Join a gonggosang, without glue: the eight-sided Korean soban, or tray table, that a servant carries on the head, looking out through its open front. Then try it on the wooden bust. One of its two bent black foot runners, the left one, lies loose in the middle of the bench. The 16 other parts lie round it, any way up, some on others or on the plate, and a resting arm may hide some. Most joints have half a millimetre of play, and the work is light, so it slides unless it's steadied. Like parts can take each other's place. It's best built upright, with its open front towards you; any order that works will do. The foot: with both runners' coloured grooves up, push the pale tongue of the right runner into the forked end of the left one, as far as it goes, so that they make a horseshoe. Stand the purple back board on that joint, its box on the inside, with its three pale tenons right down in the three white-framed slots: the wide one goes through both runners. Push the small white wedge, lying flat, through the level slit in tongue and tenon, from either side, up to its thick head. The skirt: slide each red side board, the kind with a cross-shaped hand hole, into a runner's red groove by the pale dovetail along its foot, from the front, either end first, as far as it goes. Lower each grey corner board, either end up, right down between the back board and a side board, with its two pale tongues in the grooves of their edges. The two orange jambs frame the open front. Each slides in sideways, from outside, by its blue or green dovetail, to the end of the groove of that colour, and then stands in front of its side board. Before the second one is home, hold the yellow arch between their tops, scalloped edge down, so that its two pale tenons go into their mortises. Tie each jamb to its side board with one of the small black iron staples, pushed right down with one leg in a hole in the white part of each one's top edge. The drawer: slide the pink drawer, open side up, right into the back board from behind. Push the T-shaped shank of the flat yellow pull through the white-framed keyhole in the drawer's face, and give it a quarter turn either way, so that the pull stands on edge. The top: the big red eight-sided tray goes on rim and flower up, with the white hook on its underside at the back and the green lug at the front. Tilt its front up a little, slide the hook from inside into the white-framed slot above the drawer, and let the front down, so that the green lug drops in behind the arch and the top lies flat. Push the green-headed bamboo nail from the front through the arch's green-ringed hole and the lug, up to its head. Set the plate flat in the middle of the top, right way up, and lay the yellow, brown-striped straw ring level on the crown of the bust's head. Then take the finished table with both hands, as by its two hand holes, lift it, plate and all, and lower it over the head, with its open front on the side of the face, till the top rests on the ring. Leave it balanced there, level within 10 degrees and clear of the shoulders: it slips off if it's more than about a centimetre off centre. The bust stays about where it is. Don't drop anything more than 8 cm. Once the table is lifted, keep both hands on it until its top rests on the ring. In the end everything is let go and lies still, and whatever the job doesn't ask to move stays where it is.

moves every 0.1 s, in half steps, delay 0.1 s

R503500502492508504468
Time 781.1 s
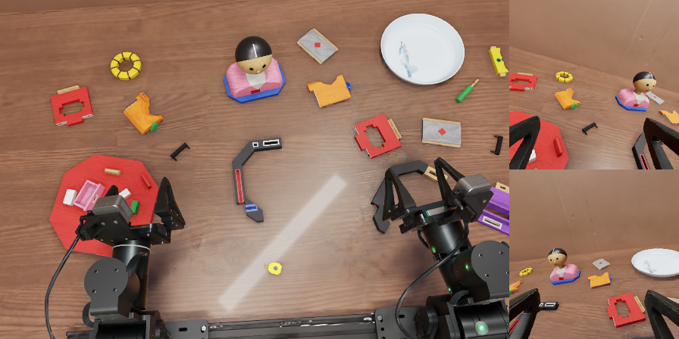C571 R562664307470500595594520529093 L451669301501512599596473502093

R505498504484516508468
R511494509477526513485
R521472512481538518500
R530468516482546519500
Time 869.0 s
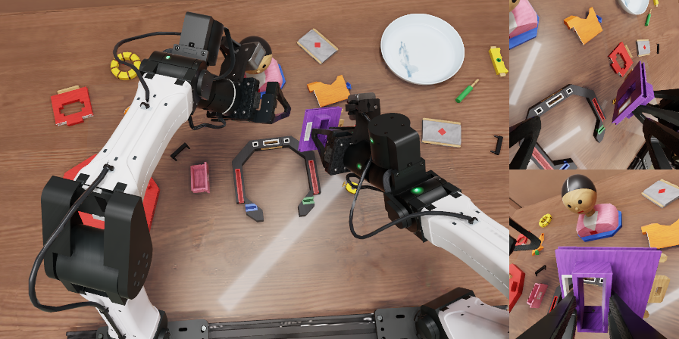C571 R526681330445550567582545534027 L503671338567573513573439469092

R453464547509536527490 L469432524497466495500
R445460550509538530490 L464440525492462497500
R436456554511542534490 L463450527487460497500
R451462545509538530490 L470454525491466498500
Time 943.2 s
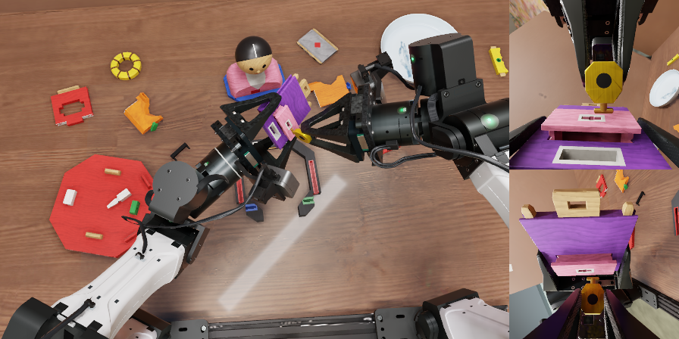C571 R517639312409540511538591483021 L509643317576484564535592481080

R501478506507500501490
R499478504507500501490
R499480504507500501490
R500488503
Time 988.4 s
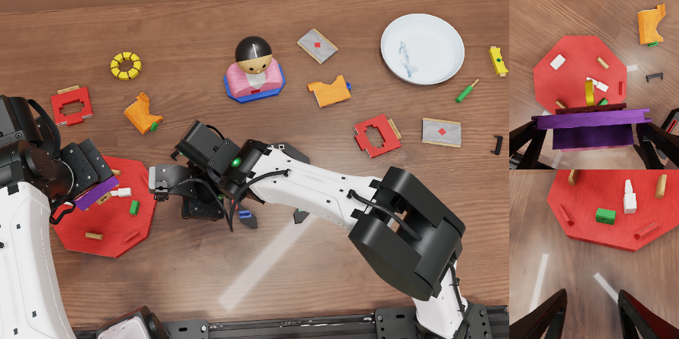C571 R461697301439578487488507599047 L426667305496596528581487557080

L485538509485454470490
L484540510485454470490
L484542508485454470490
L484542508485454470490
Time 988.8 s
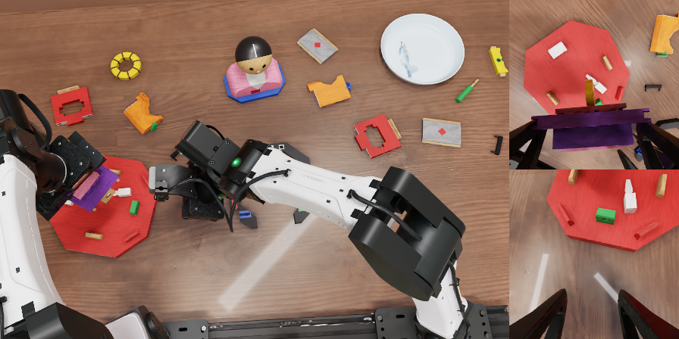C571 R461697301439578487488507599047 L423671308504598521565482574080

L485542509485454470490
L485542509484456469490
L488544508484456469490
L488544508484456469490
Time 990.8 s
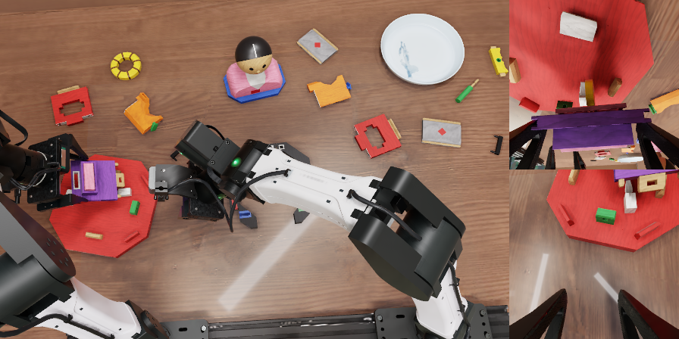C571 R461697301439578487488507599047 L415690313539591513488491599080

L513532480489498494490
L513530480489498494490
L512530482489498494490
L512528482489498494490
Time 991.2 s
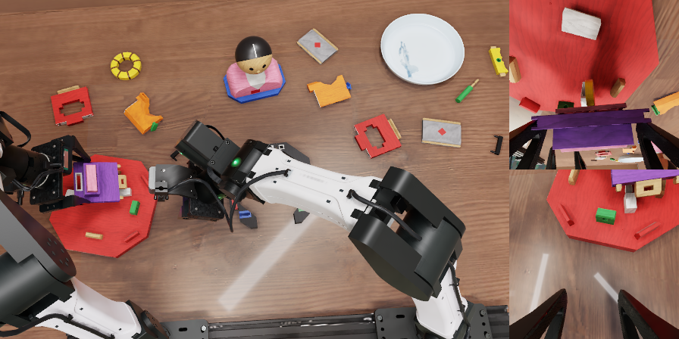C571 R461697301439578487488507599047 L415691313539591512488492599080

L510524485491500495490
L505516491492500497490
L501510496
L500504497
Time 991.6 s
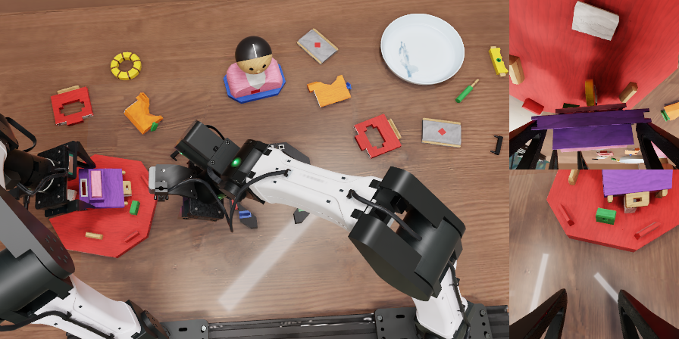C571 R461697301439578487488507599047 L417694311542590509487496599080

hold
hold
hold
L472492500499508507490
L442484502499516514490
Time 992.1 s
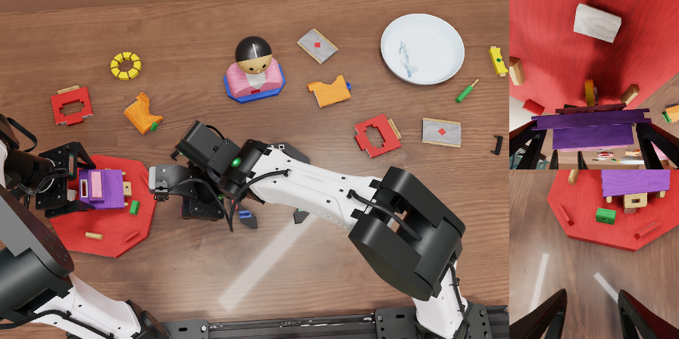C571 R461697301439578487488507599047 L417695310541591508488497599080

L440482508500518516490
L421480509501522518490
L411482503498526516490
L408486503498524516490
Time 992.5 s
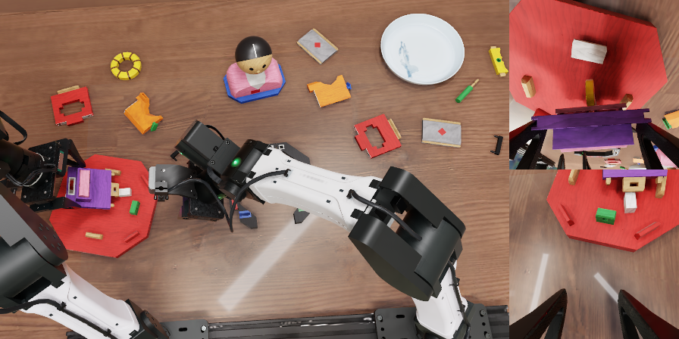C571 R461697301439578487488507599047 L411694311538593503495499600080

L408488501499526517490
L414488498499526517490
L419488499499526514490
L428490497497522513490
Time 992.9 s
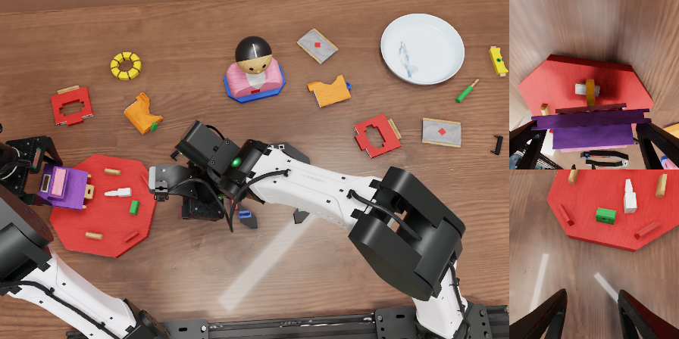C571 R461697301439578487488507599047 L398693312532595495507503600080

L438494497497522513490
L450496496498520512490
L457494496498518512490
L471496495501512508490
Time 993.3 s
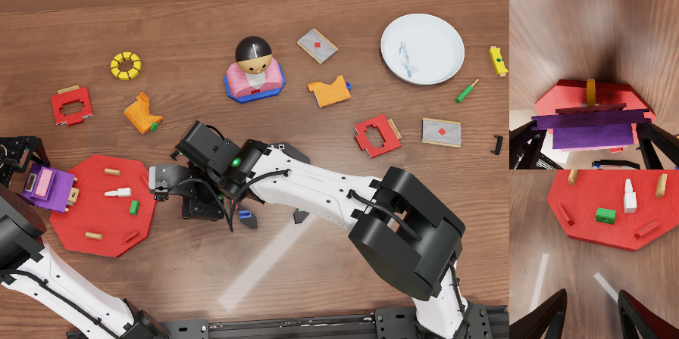C571 R461697301439578487488507599047 L392694313528596491516505599080

L478498495499508507490
L485502493501504506490
L491504493
L496506492
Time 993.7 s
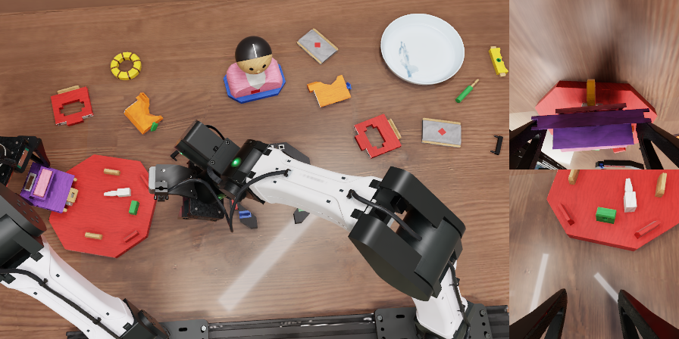C571 R461697301439578487488507599047 L392694313528596490518504598080

L496504492
L491498493499504504490
L488494493498504506490
L488494493499504507490
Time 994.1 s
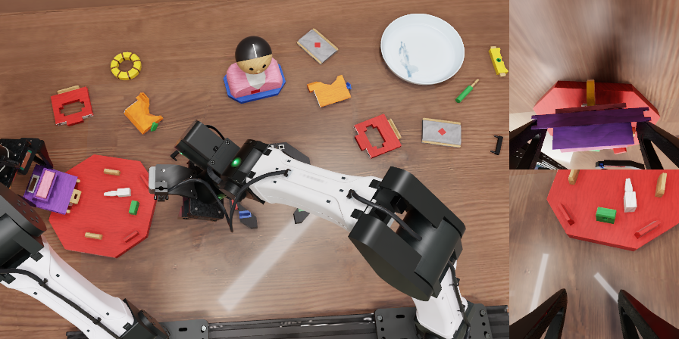C571 R461697301439578487488507599047 L393695313529595490518505598080

L488494493499502507490
L488494493499502507490
L489494494499504507490
L489494494498504506490
L491494495498502506490
L491494495
L491496495
L494496498
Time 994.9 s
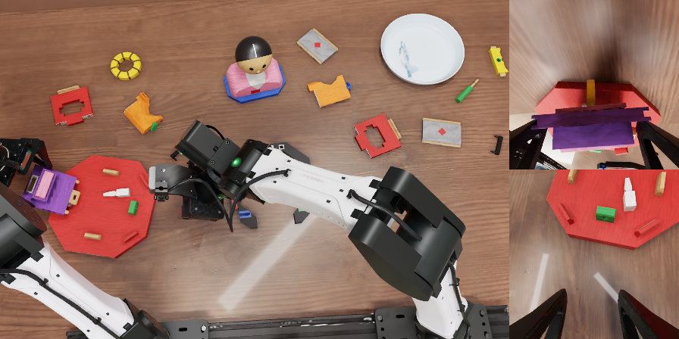C571 R461697301439578487488507599047 L392695312527596489520506598080

L496496499
hold
hold
hold
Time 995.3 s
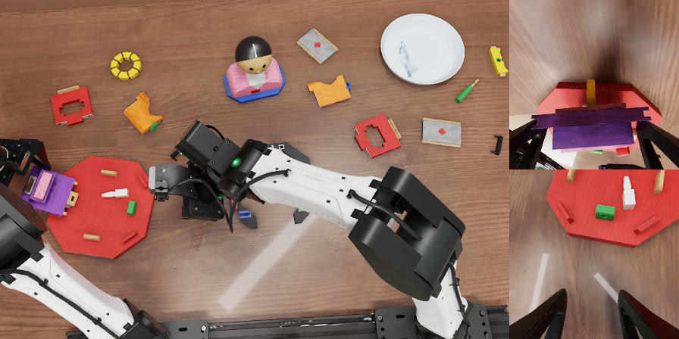C571 R461697301439578487488507599047 L392695312526596488520507598080

L515496504506488492490
L529494505508478483490
L559492506511472476490
L587488513514468470490
L593486518512472469490
L589486522514472470490
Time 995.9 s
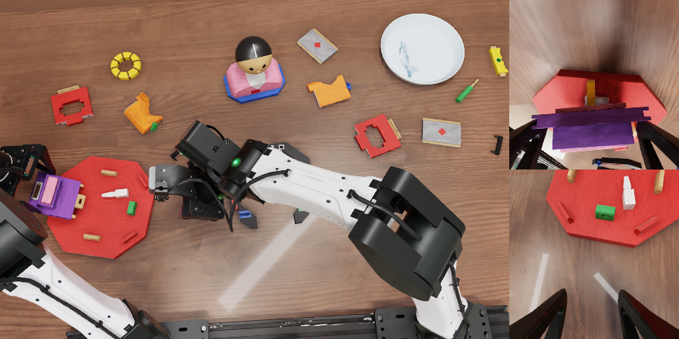C571 R461697301439578487488507599047 L396695309532594491511506599080

L587488526515472471490
L584488523514474470490
L575486521512476472490
L558486523511480476490
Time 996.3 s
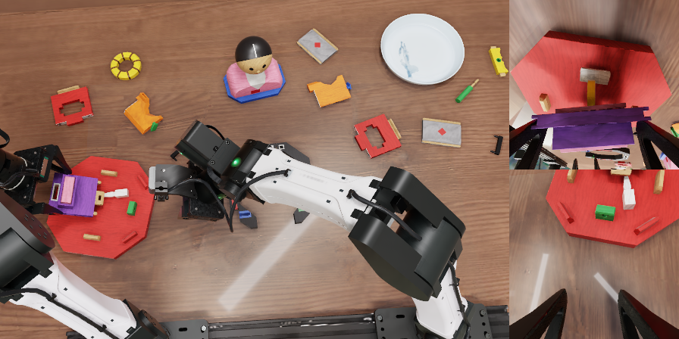C571 R461697301439578487488507599047 L405695309539592497501502600080

L554490522512482479490
L550492524512484479490
L551492520510484477490
L549492521510484477490
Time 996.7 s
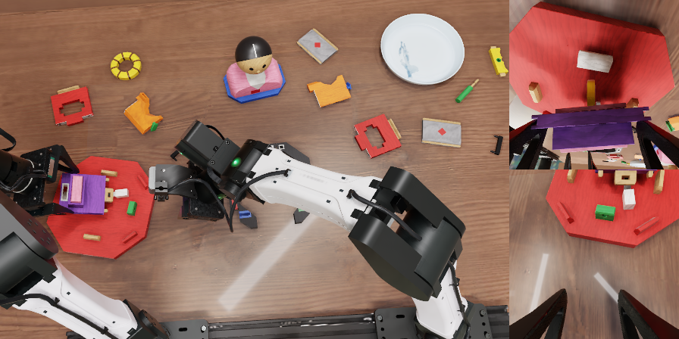C571 R461697301439578487488507599047 L408695309543590502495501600080

L545494518509488479490
L540498514506490482490
L536498513507492485490
L533494513507494485490
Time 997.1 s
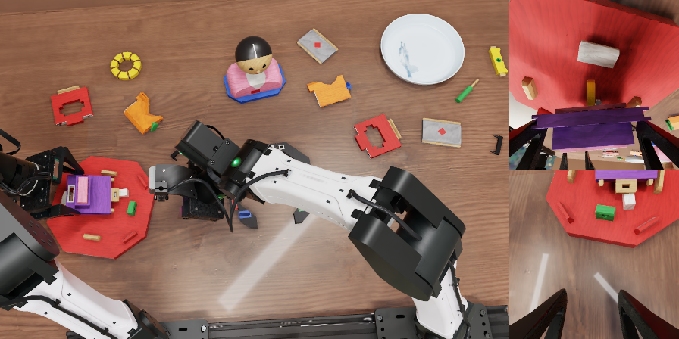C571 R461697301439578487488507599047 L410696308545589503491501600080

L532494515507494485490
L530494516507494485490
L530494516507494485490
L532494515507494485490
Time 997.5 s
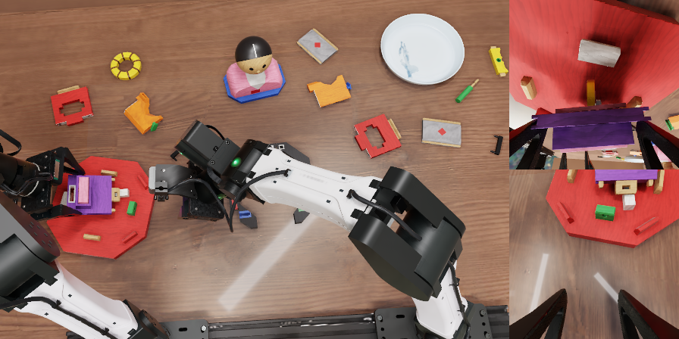C571 R461697301439578487488507599047 L411696308546589504491500600080

L526492516506496487490
L517492514506496489490
L510492510505498494490
L504496508
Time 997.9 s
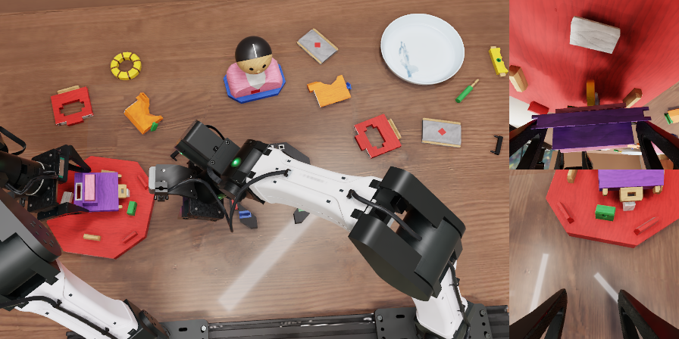C571 R461697301439578487488507599047 L414696310549587506489499599080

L500496503
hold
hold
hold
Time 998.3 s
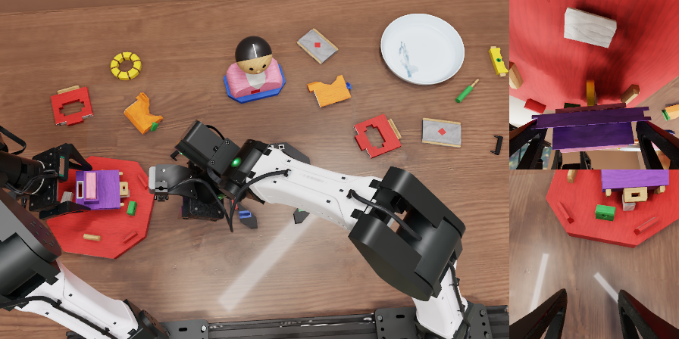C571 R461697301439578487488507599047 L414696310551586508488498599080

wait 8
L501496480498512506490
L504494460497524510490
L506488431497532513490
L511488409497534513490
L514494409495530509490
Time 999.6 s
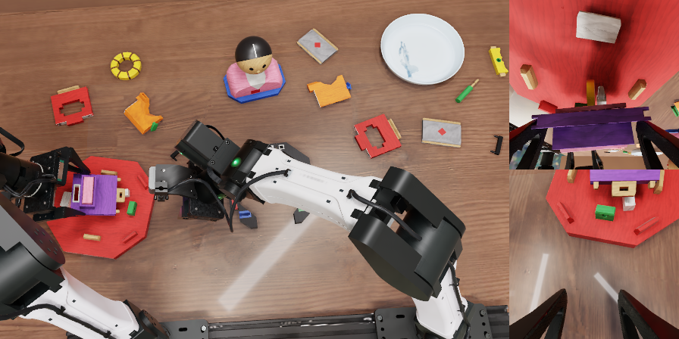C571 R461697301439578487488507599047 L415693306546589504499496600080

L510502413497530510490
L509508421497530510490
L512508427497528510490
L507510439498524509490
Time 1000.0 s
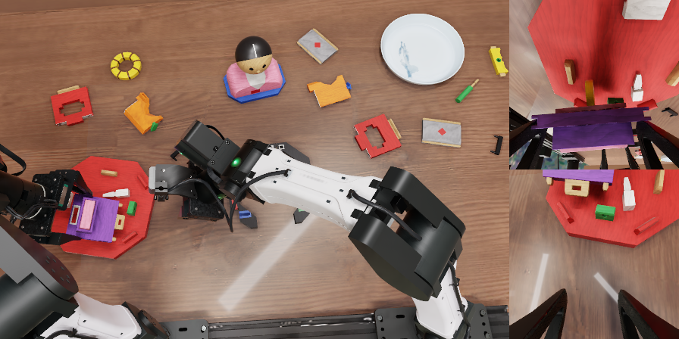C571 R461697301439578487488507599047 L417690295540592499513495599080

L507514449497522508490
L509518456495520506490
L510520462495518506490
L508518471495512503490
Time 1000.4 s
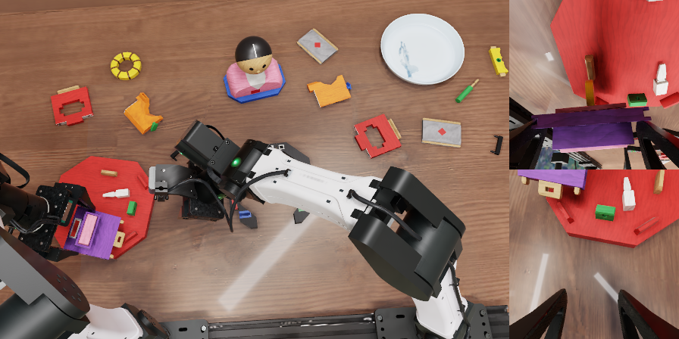C571 R461697301439578487488507599047 L418690289535593496524496597080

L512518479496508499490
L517520485495504496490
L523522487494502495490
L523520490494500495490
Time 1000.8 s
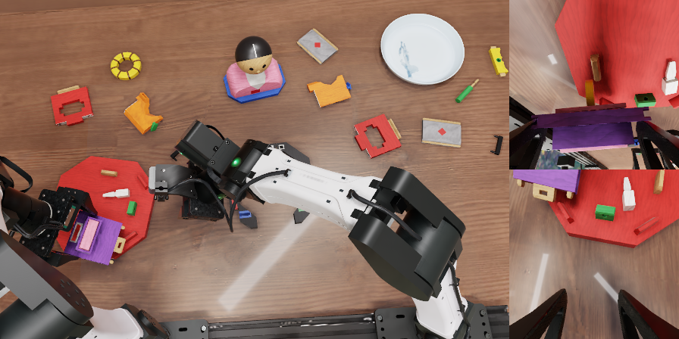C571 R461697301439578487488507599047 L419691288534594494527496596080

L520518491495500493490
L516516490495498496490
L516514490495498496490
L516514490497498495490
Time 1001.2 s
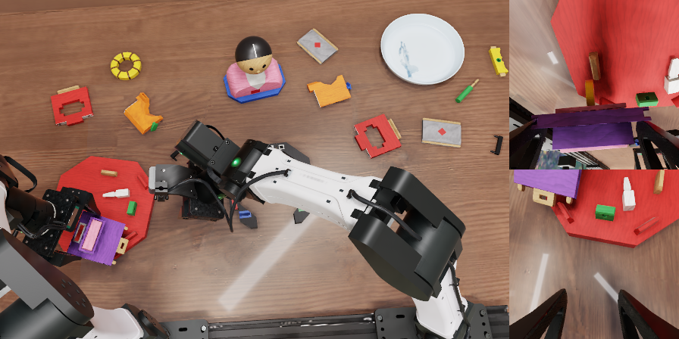C571 R461697301439578487488507599047 L420692288534594494528496596080

L513512490497498495490
L513514490497496495490
L511510493
L507506495
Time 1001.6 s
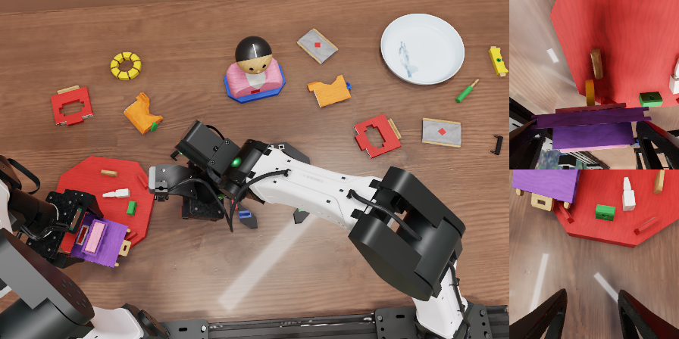C571 R461697301439578487488507599047 L421693287535593493528497596080

L503502500
hold
hold
hold
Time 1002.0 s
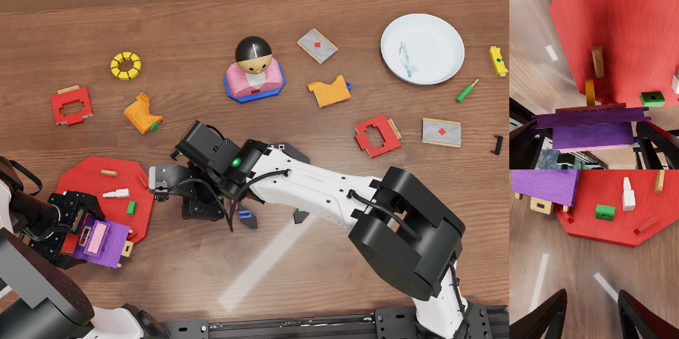C571 R461697301439578487488507599047 L422693287536593493527497596080

R476498511501494506476 L497494500504508508490
R454494522502490514476 L494488501509518515490
R431498532502488517489 L490472500514524524490
R425512533500486513500 L483462499516528528490
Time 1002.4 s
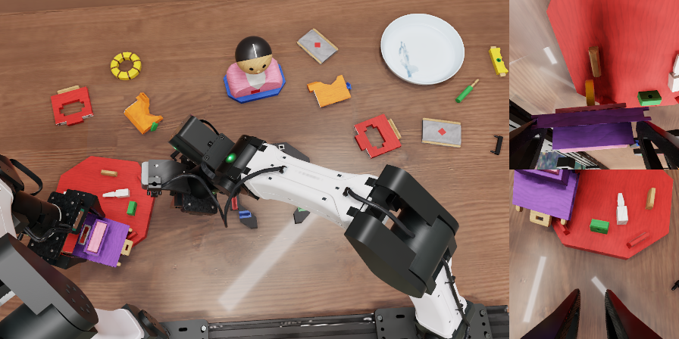C571 R458694302437577487486505599023 L422693287534594494528495596080

R442516525498490509500 L482468496511526524490
R449514519500490510500 L478456503512528527490
R449510516501490511500 L473440509514530531490
R459510513501492511500 L473442512513526528490
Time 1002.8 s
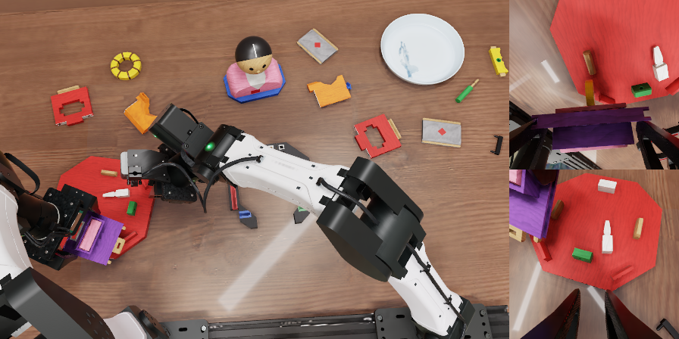C571 R446695308432572486481502598023 L421686288521598501540490591080

R468516508501498506500 L466428514517526534490
R472520503502502501500 L468422508517530536490
R479518504 L465412505519534541490
R488518503 L465414505517532539490
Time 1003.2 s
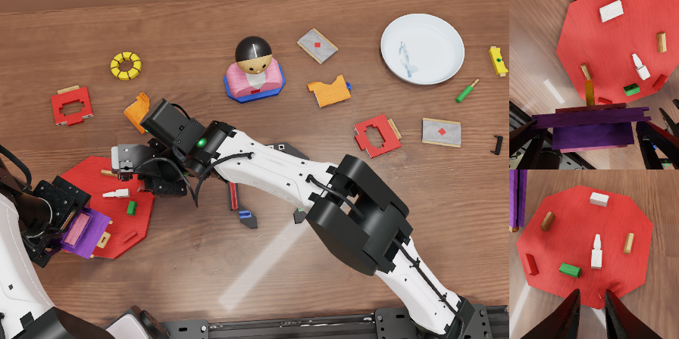C571 R442695311429570487480499598023 L418676289507599510552488585080

R491518498 L472434503511526532490
R491518498 L473446504509522527490
R491518498 L473450504507520526490
R492518497 L474450507510520526490
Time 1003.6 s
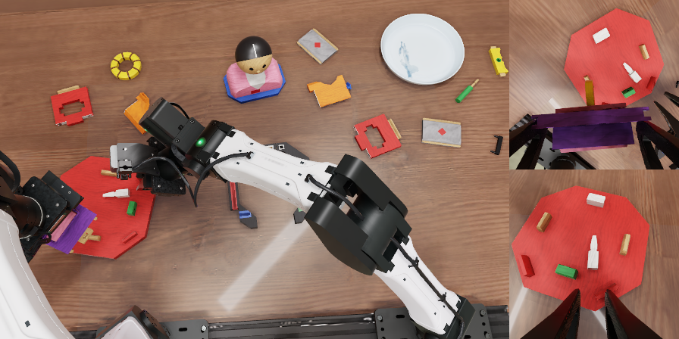C571 R441695311429570488481498598023 L417667289496598518562489577080

R495516496 L473450509510516526490
R497508498 L474456510510514523490
L477462510508510519490
L479466504507518523490
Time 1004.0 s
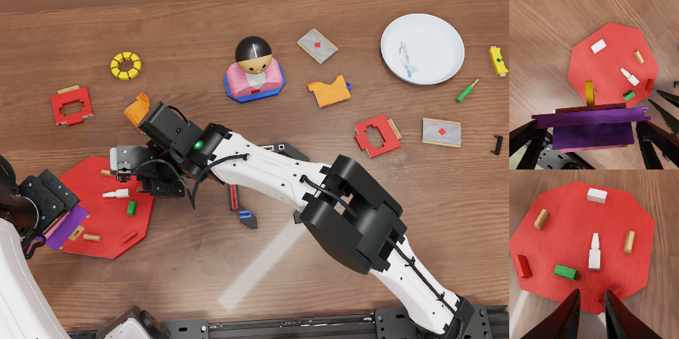C571 R441697311430570487481499598023 L416664290490597522568490572080

L481464498510524529490
L481464498511524532490
L485474493509520527490
L485492493502512517490
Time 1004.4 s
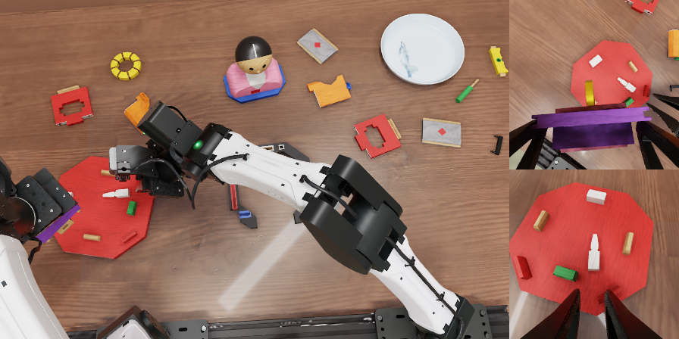C571 R440697311430570487481499598023 L415658290481593532576493565080

L488498493497506510490
L489500494495504506490
L488500496495502506490
L491500495495502506490
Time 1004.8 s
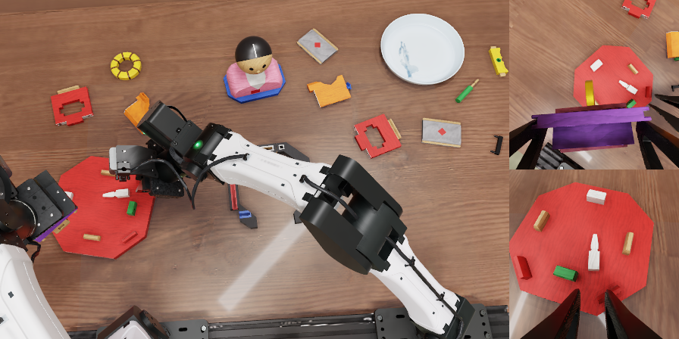C571 R440697311430570487481499598023 L415658290479592534578495562080

L491500495496502505490
L491500495
L492500497
L496500499
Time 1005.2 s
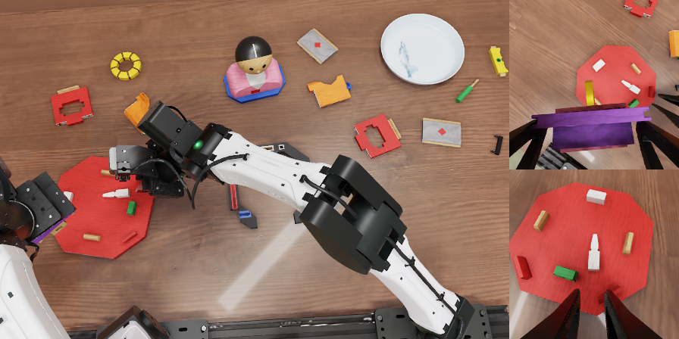C571 R440697311430570487481499598023 L414658289478592533579497562080

hold
hold
hold
R482512496506504502500
R468520495510506503500
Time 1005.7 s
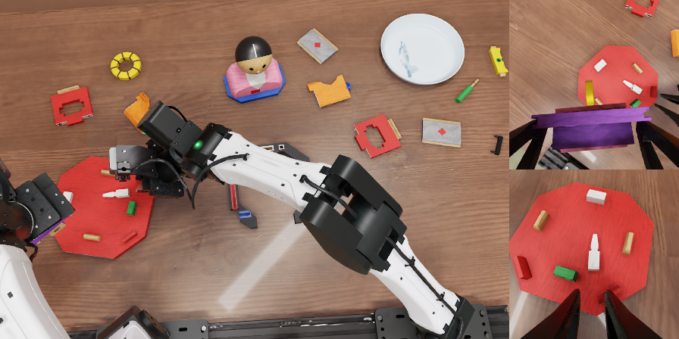C571 R440697311429569488481498598023 L414658289477592533579498561080

R475528490507506501500
R482536491501504496500
R487532500499506494500
R488524506
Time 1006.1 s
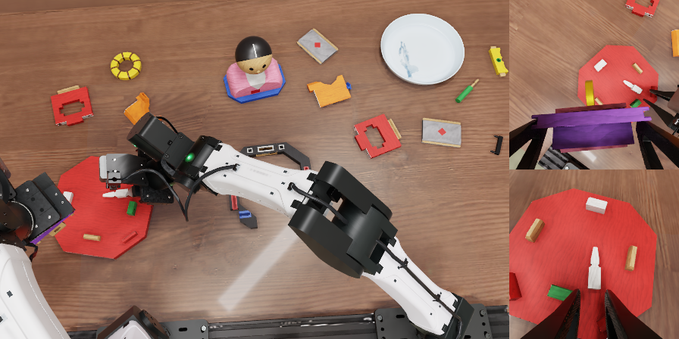C571 R435699309427568491482493598023 L414658289477592533579498561080

R487518500
R487514497
R488514496
R490514497498500499500
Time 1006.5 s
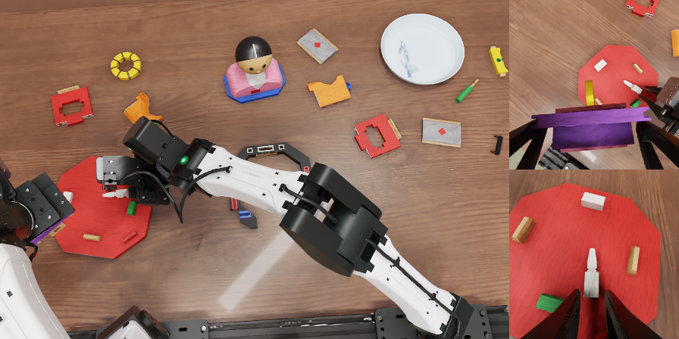C571 R432703310428569493483493598023 L414658289477592533579498561080

R490512497
R488512496
R492510494
R497508495
